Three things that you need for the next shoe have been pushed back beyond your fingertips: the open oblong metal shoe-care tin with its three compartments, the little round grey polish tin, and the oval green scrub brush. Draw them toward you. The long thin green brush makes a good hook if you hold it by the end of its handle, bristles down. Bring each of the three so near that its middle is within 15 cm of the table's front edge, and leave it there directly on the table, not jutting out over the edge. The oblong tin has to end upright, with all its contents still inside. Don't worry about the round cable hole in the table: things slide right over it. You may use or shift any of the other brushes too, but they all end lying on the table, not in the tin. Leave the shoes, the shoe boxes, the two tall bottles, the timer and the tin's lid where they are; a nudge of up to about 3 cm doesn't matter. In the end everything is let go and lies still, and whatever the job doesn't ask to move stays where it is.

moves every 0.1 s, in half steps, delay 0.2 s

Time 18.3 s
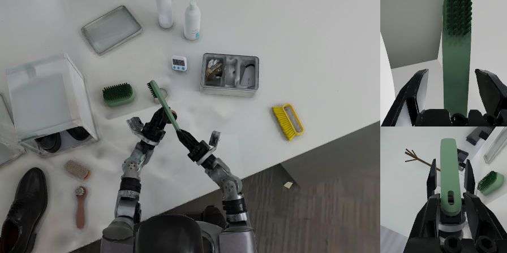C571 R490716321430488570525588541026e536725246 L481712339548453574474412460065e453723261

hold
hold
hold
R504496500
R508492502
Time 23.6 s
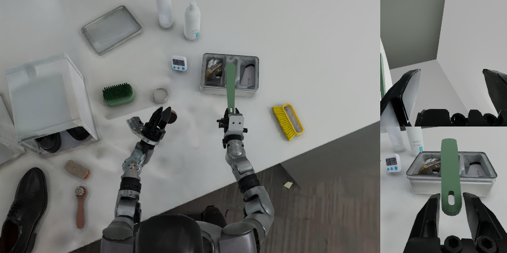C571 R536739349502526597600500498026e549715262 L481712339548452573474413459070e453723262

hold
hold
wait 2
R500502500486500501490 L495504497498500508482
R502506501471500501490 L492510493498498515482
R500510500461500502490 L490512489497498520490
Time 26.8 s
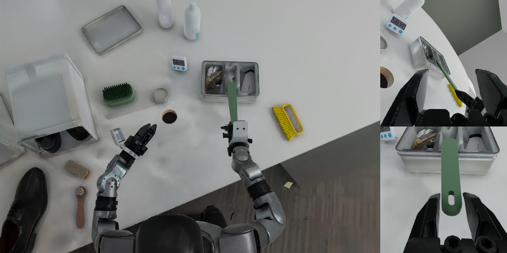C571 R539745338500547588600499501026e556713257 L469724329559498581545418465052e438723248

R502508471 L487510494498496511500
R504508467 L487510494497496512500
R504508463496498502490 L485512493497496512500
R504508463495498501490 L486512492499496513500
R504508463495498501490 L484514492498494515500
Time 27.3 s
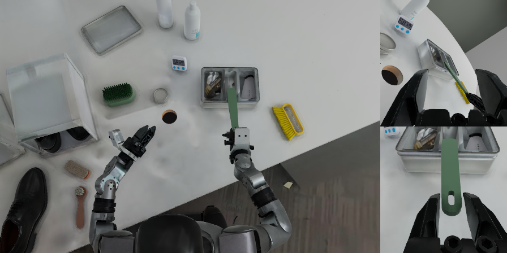C571 R540745331497548588600499503026e559712251 L467725328558504581553422466052e436723246

R503508460493498503490 L484512492498494515500
R505508461493498503490 L483510494499494513500
R503510469495498504490 L487508494498496511500
R503510469 L485510493498496511500
R507510465496500502490 L484510495497496512500
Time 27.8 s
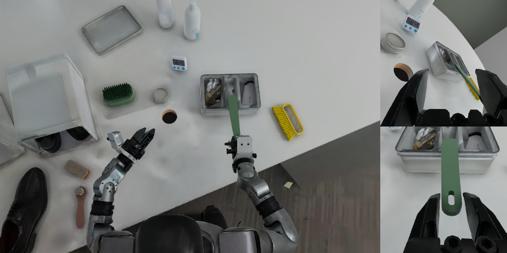C571 R541745324496549587600499505026e562710244 L466727326556510582561427468052e435722245

R508508460496498500490 L484512492499496513500
R508508460 L484512492498496515500
R508510460495498501490 L484512492498494515500
R508510460 L483510494498494515500
R508510460496498500490 L484512492499494513500
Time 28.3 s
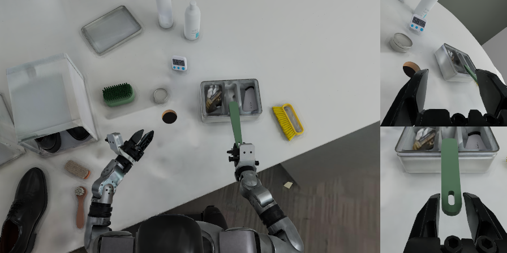C571 R542745317494550587600500506026e564708239 L464729325554516583568433469052e433722243

R507510469 L485510493498496511500
R508510467496498500490 L485510493498496511500
R508510463 L483510494497496512500
R511508460496498500490 L481512493498494515500
R509508461 L482512491498494515500
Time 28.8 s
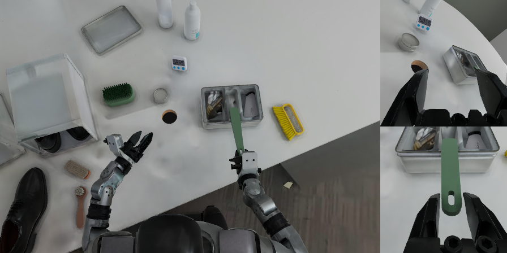C571 R543745311493550587600501508026e566706233 L463730324551521583573439470052e432721242

R511510460496496500490 L482512491499494513500
R509510459 L482512491499496513500
R509508459 L483512494498496515500
R507508469 L484508495498494511500
R507508469497498498490 L484510495498494511500
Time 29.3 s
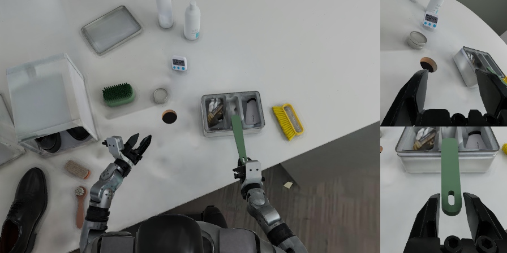C571 R545745304491550586600501510026e567702227 L461732323548526584580447471052e431721241

R510508464 L484510492497494512500
R509508459 L482512491498496515500
R509508459 L482512491498496515500
R509508459497498501490 L481512493498494515500
R509506459 L481512493498494515500
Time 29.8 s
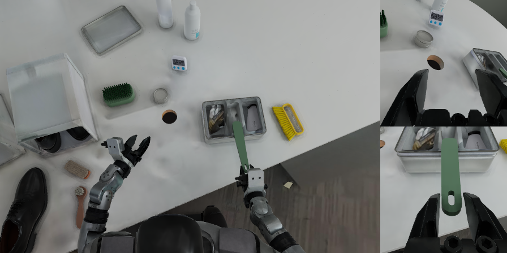C571 R546745298490550586599500511026e567698222 L460733322544531584584453473052e430720240

R511506460 L480512490498494515500
R510506469 L484510492497496512500
R510506469496500500490 L484510492498496511500
R510508464 L481510493499496513500
R512510458496498500490 L479510492498494515500
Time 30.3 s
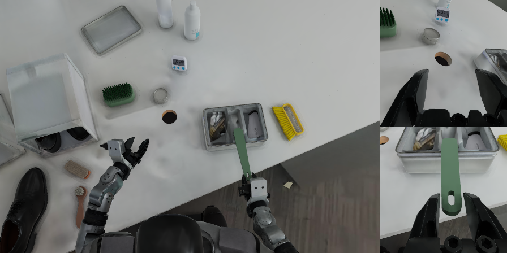C571 R547744292489549586599501512026e566695218 L458735320540535585588461474052e429719239

R513510456 L481510493498494515500
R513510456 L482512491498494515500
R513510456494500499490 L479512492498494515500
R514510454 L479512492498494515500
R511510462 L483510494499496513500
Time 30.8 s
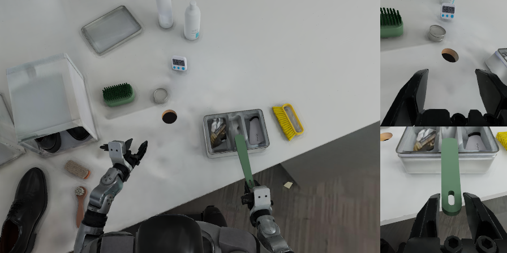C571 R549744285487549586599501514026e566691214 L456736319535539585592469476052e429719238

R511510467 L482512491498494515500
R509510466 L478514489497494520500
R511510467 L475516487498494522500
R510512469496502500490 L474516489498494522500
R509512473494500499490 L474514489498494522500
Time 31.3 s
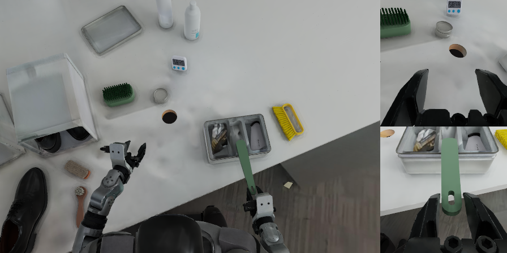C571 R550744281487549586599500515026e565688211 L454738318529543585595480478052e428718237

R508512475493502500490 L474514489497492524500
R507512476493502500490 L475516487497492524500
R506514478493504500490 L475516487497494524500
R506508483493504500490 L480510490500496516500
R506502487493504500490 L483506494499496509500
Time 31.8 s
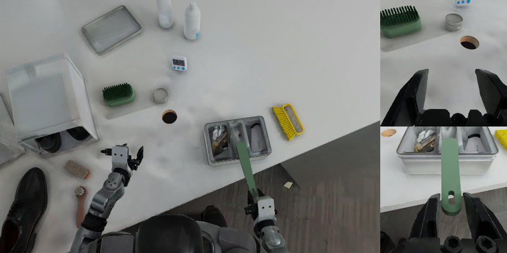C571 R550744279486548586599500516026e564687210 L452741316520548585598495480052e427717236

R503492490495502501490 L486504496500496504500
R504486493497504501490 L488502497
R505484491499506502490 L488502497
R504486493498506503490 L488502497
R506488494498504503490 L489500498
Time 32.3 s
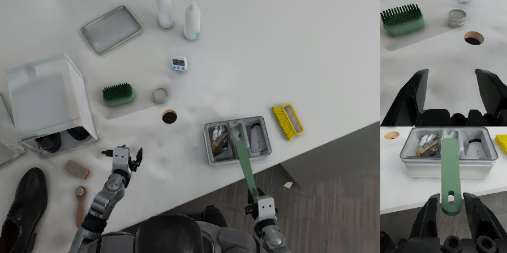C571 R550740280485547587598499518026e565685211 L451742315518549585598498480052e427717236

R506492494499504502490 L490498501
R506494494501506503490 L495498501
R505494496
R505496496499504502490
R506498494498504503490
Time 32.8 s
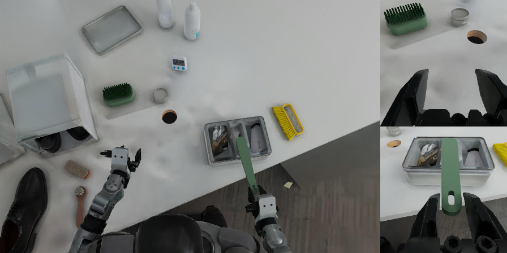C571 R550736282484544589598499518026e565684211 L450742315517549585598499482052e427717235

R507500492498506503490
R506500494498506503490
R506502494
R506502494496504502490
R506502494497504501490
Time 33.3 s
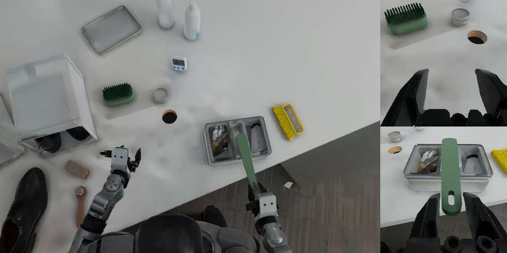C571 R549734283484541590598500518026e565684211 L450742315517549585598499482052e427717235

R507502492
R507502492499504502490
R506502494
R506502494
R507504492496506502490
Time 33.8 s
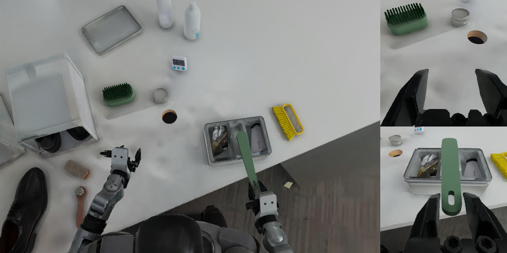C571 R549733284484539591598499518026e566684211 L450742315517549585598499482052e427717235

R507504492496506502490
R507504492496506502490
R507504492496504502490
R507506492496504502490
R506508490496504502490
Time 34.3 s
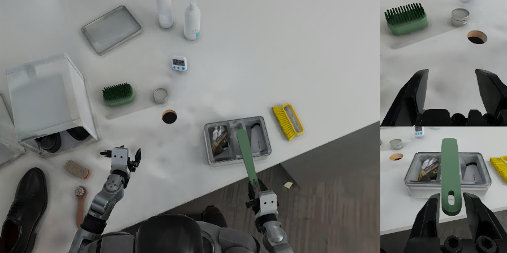C571 R549731285484537591598499518026e566684211 L450742315517549585598499482052e427717235

R508508491495506501490
R509510489495506501490
R507512488495504501490
R506510490495504501490
R505508491
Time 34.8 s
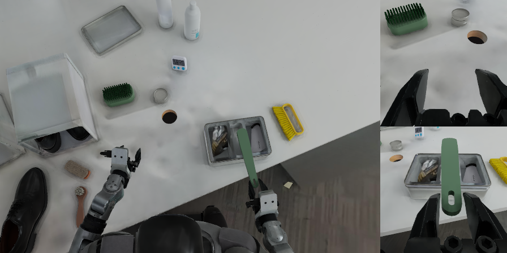C571 R549731285484537591599500517026e566683211 L450742315517549585598499482052e427717235

R503504495
hold
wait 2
R489500507
R480500514
R471502520
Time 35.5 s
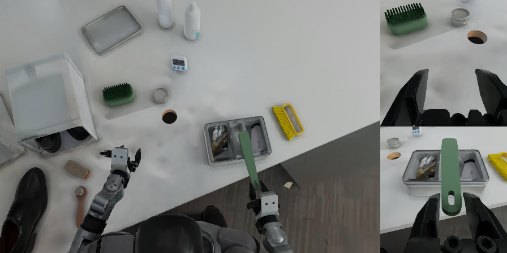C571 R550732284486539591599501515026e566684211 L450742315517549585598499482052e427717235

R470502519498496499490
R470502519499494497490
R471502517
R470500519
R472500516
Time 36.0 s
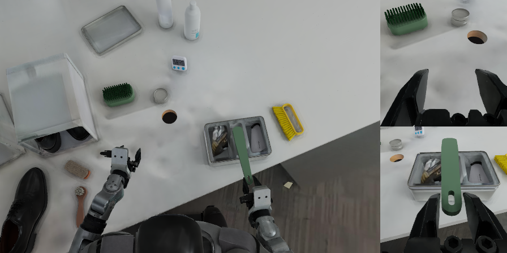C571 R544733289485539591599501516026e567687214 L450742315517549585598499482052e427717235

R473500517498496499490
R473500517
R470500519
R470502519
R471502517498498499490
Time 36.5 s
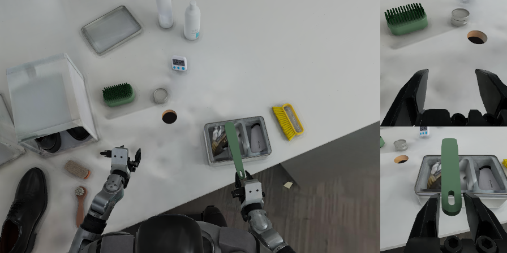C571 R538733293483540590598500518026e567692217 L450742315517549585598499482052e427717235

R471502517
R471502517
R473502517
R475502515498496499490
R473502517
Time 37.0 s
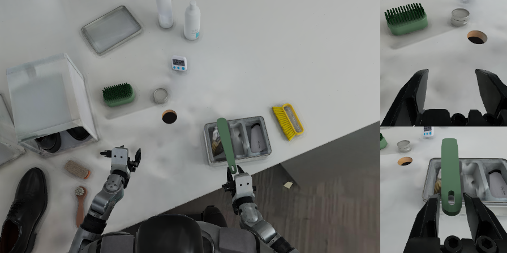C571 R533733297483541590598500518026e567698222 L450742315517549585598499482052e427717235

R471500517
R470500519
R470500519e497522536
R470500519498498499490e496520537
R471502517
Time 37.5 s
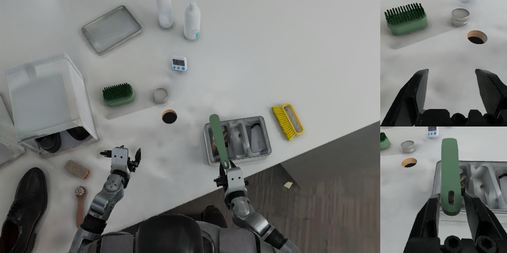C571 R526733301482541589598500520026e566704228 L450742315517549585598499482052e427717235

R477504514
R476504513
R475508515498500499490
R472508518497500498490
R472510518
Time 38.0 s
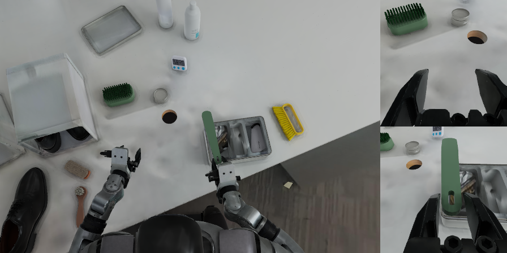C571 R521734304481542589598501520026e564708233 L450742315517549585598499482052e427717235

R473512517497502498490
R473512517
R473510517499502497490
R477506514499502497490
R477508514499504497490
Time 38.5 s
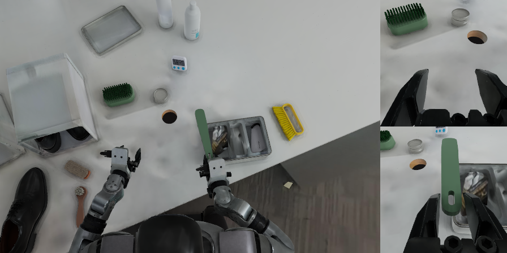C571 R514737308482545587598502519026e558715240 L450742315517549585598499482052e427717235

R476508516499504497490
R473510517498504496490
R473510517499504495490
R473512517499504497490
R473512517499504497490
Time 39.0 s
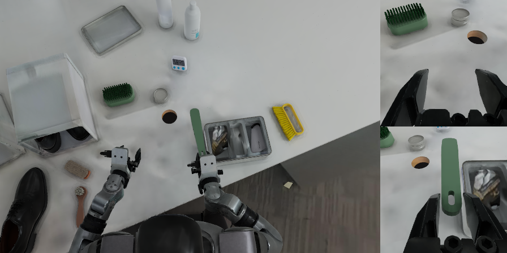C571 R509740310486548586599502515026e552719244 L450742315517549585598499482052e427717235

R475508518500506496490
R478504517502504497490
R479508515502502497490
R478510517502504497490
R472510518502504497490
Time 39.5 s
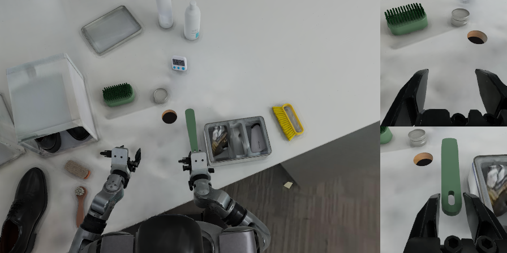C571 R504744312489551585599502512026e545722247 L450742315517549585598499482052e427717235

R472510518502504497490
R475510518502504497490
R475510518501504498490
R474508519501504498490
R478504517
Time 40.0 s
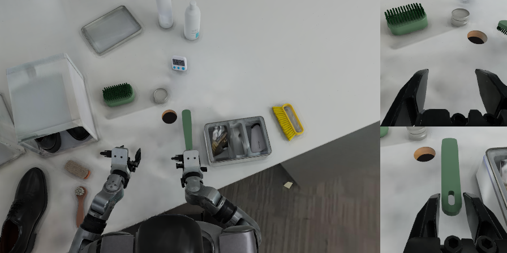C571 R498749314493554584600501508026e539724250 L450742315517549585598499482052e427717235

R483508513504500498490
R487514511504500498490
R485518510503500499490
R484522507501498498490
R486528503498496496490
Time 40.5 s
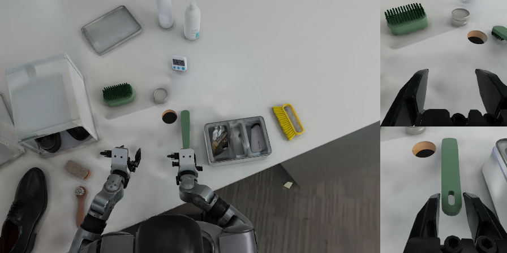C571 R496753315496556583600500505026e535725251 L450742315517549585598499482052e427717235

R487532502498496496490
R486532501497496498490
R486526501
R487522502
R489520503
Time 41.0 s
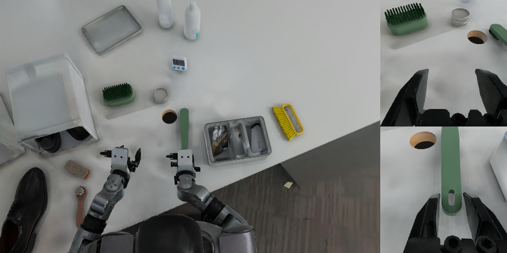C571 R495760316497558582600501503026e532725251 L450742315517549585598499482052e427717235

R492516502
R491510504
R490508501
R490506501
R490502501502496497520
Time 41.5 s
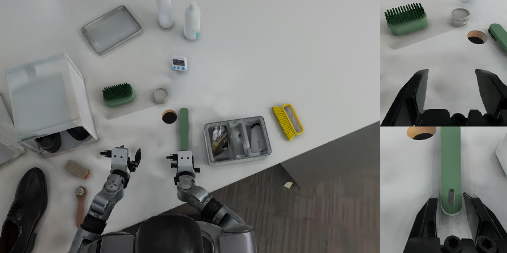C571 R495764316497558581600501504026e531725251 L450742315517549585598499482052e427717235

R489498503502496497520
R491494504502496497515
R489490507
R489488507504496500500
R491488506
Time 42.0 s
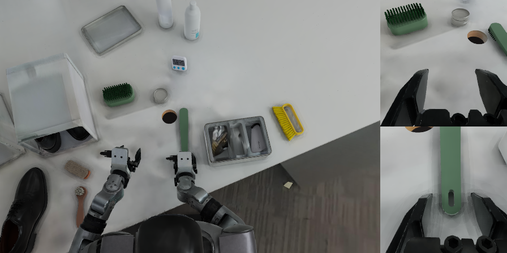C571 R495766315497559580600499504044e530725251 L450742315517549585598499482052e427717235

R493492503
R495484504
R498478503
R499460502
R503448499
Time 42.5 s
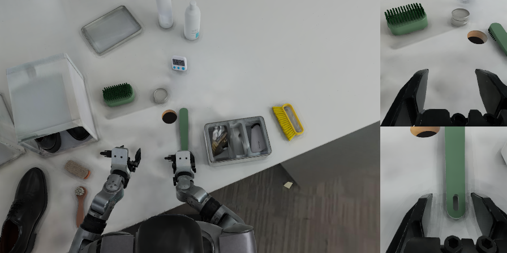C571 R493763316495557582600499506044e531725251 L450742315517549585598499482052e427717235

R505420499499500502500
R510400499501498503500
R533394496507490504500
R555402494511484505500
R570406493516480505500
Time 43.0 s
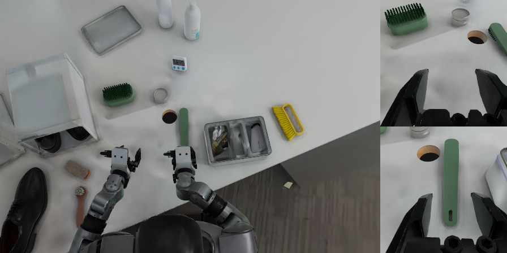C571 R495745316494555583600499508044e537723253 L450742315517549585598499482052e427717235

R567406494516478508500
R567406494515478509500
R568406492515478509500
R562412494518478509500
R558416498520478510500
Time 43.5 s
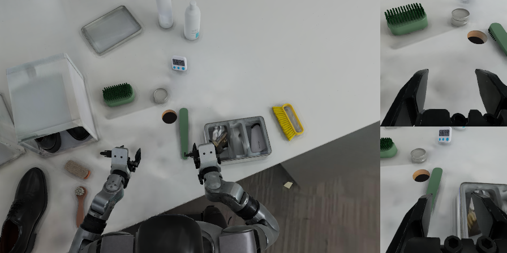C571 R513726315480544587597498523044e555715250 L450742315517549585598499482052e427717235

R543432503514486508500e553440471
R530448504509494505500e534454486
R514470504504500505500
R510486503
R508494502
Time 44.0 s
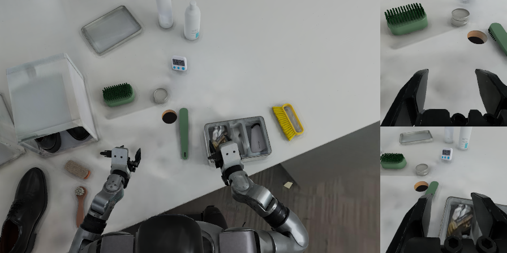C571 R521715315470537588594499533044e567705245 L450742315517549585598499482052e427717235

R508496502
R508496502
R510496503
R508496502
R506498501
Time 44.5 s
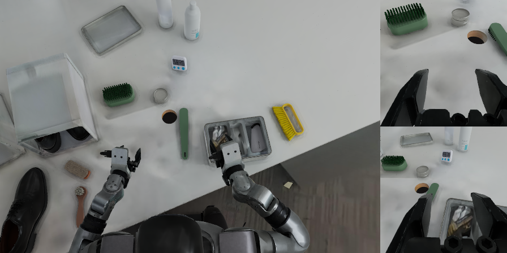C571 R521714315470536588595499532044e567704245 L450742315517549585598499482052e427717235

hold
hold
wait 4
L503502502499498497500e502502501
L513512506499494495500e508508507
L529524510497490489500e517516518
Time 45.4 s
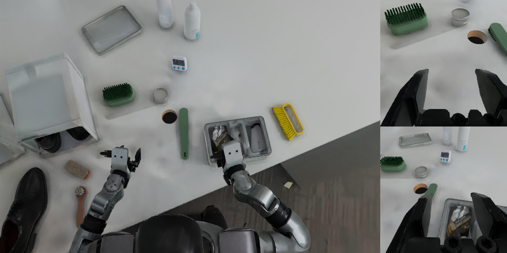C571 R522714315471536588595499532044e567704244 L450742315516549585598499482052e427717236

L548538513495488485500e527522526
L566548514493486484500e536526533
L583556510490484485500e543526540
L597560503488484488500e549524546
L607558493488486493500e554520549
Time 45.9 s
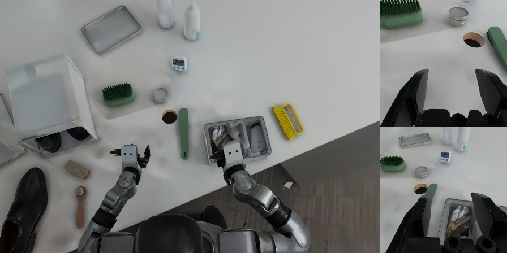C571 R522714315471536588595499532044e567704244 L460748319512549586599489493052e433721242

L611552483487490499500e559516550
L606542476490492505500e560510548
L597532472493494512500e558504547
L584522469498496515500e556500543
L570514470501498517500e551496536
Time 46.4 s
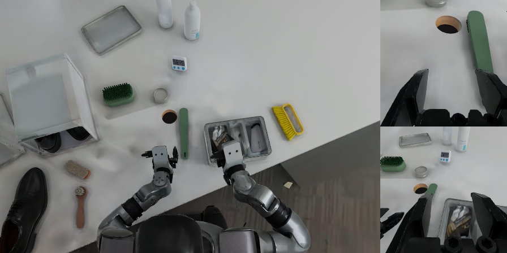C571 R522714315471536588595499532044e567704244 L480756318504554584599488503052e444725252

L552508473504498516500e542494528
L539502479505500515500e532494520
L524500487504500509500e521496512
L514500492e510498506
L509500496
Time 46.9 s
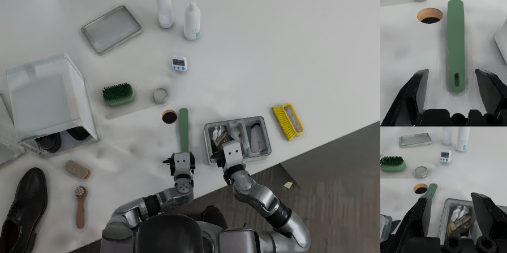C571 R522714315471536588595499532044e567704244 L492758314496553585600499506052e454724259

L509498496
L508498498
L511496497
L508496498
L503498499
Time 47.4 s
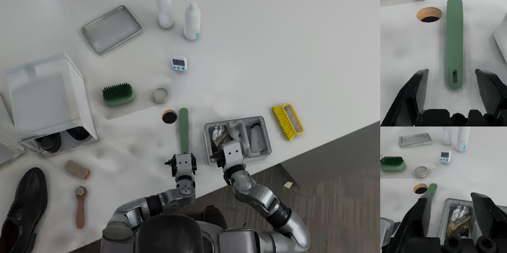C571 R522714315471536588595499532044e567704244 L493758313495553585600501506052e455724259

hold
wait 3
L501508503500502500494
L501514505500502500494
L501524510
L503528511
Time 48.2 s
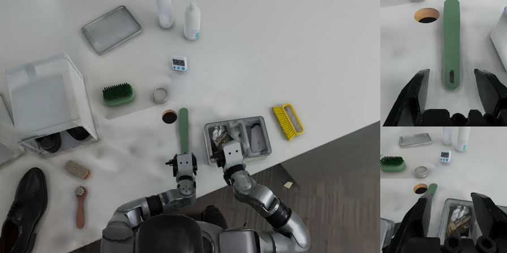C571 R522714315471536588595499532044e567704244 L494759313496552585600500505047e456724260

L499528509
L495524504
L495520501
L498518499
L498516499
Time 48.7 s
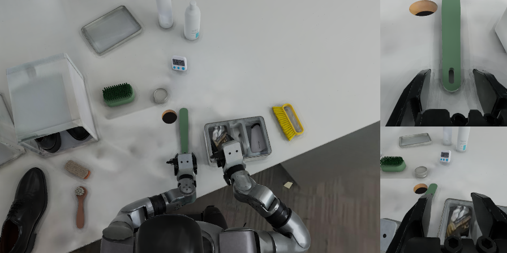C571 R522714315471536588595499532044e567704244 L494764315496553585600500505047e458724259

L498514499
L497510498502500501460
L499506497500502500460
L500506496499502502468
L501506494499502502475
